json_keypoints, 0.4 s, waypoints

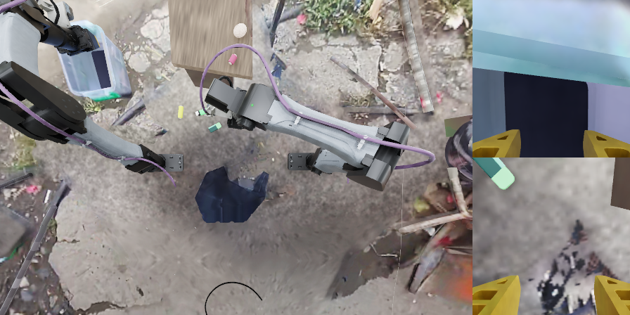R 175 -8 130, 20 14 -97, 97 -17 18, 44. L 415 508 92, 33 8 -94, 25 -97 0, 35. Camera 47 -6 725, -4 0 -100, -1 -100 0
{"right": {"points": [150.9, -24.5, 246.0, 144.1, -2.2, 124.0, 206.1, -13.2, 135.3]}, "left": {"points": [376.0, 498.7, 205.5, 421.9, 482.0, 92.5, 408.5, 534.9, 92.5]}}

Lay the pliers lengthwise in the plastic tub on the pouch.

{"right": {"points": [140.4, -154.4, 307.3, 160.9, -113.3, 190.8, 208.6, -164.9, 202.8]}, "left": {"points": [377.7, 482.4, 277.9, 424.7, 439.9, 171.2, 422.4, 502.8, 163.9]}}
